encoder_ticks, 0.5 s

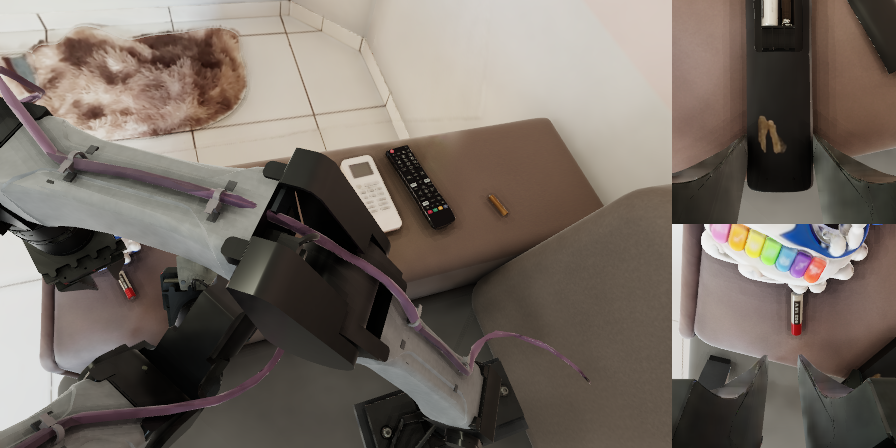R joints 54 136 123 -67 5 36, 275 158 72, 17 9 -98, 31 -95 -3, 22. L joints -55 83 24 8 -29 -31, 222 34 19, 72 -16 -67, -22 -98 1, 46. Camera 55 1 586, 38 -26 -89, -29 -95 16
2665,3597,3449,1284,2108,2454,22,1427,2989,2325,2134,1713,1690,46

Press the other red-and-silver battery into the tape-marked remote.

2661,3628,3451,1289,2116,2441,22,1426,2991,2320,2143,1717,1692,0
